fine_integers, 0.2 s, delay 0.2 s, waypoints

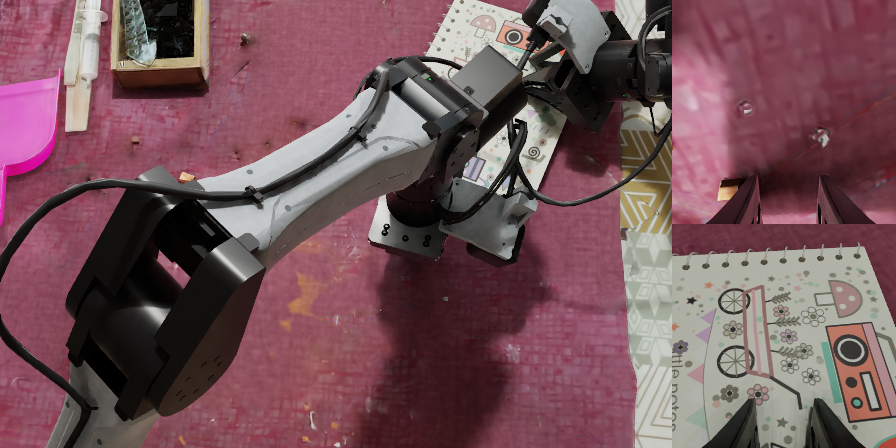R 487 -145 25, 38 64 -67, 87 -49 3, 29. L 315 -21 13, 0 1 -100, -96 28 1, 29. Camera 1 -2 840, 36 7 -93, 2 -100 -6
48661,-14499,2494,-22011,-13116,-10039,2865,31508,-2072,1318,-18885,25096,139,2888

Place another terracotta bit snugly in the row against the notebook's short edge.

46977,-14363,14,-22238,-13140,-9111,2902,32958,-1886,1383,-19078,24932,29,2880
